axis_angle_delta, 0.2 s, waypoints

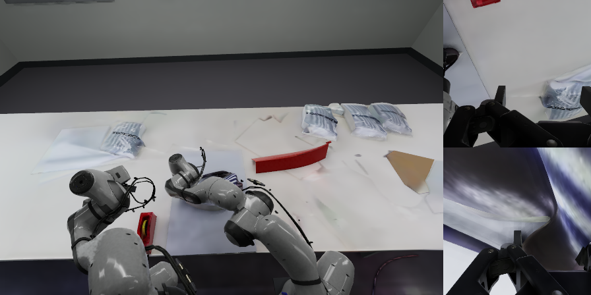R 557 247 13, -1 0 -100, -83 56 1, 59. L 421 478 342, 46 14 -88, 14 96 23, 89. Camera -47 33 1131, 65 -2 -76, -5 -100 -2

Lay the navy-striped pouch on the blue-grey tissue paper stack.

right position: 0.2 -0.2 0.2; rotation: -0.51 -0.86 -0.05 0.5; gripper: 2.4
left position: 0.0 0.0 0.1; rotation: -0.53 -0.82 -0.19 0.4; gripper: 8.9
